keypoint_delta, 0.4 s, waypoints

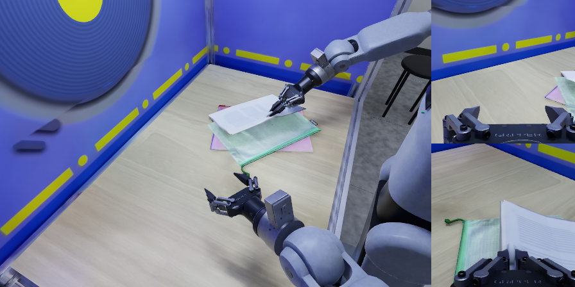R 187 587 719, -76 55 -35, -42 0 91, 9. L 7 549 401, -51 34 79, 84 0 54, 88. Camera 685, -1 72 70, 100 1 0

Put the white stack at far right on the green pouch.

R522527470498500505505500489 L500500500504500502496500498
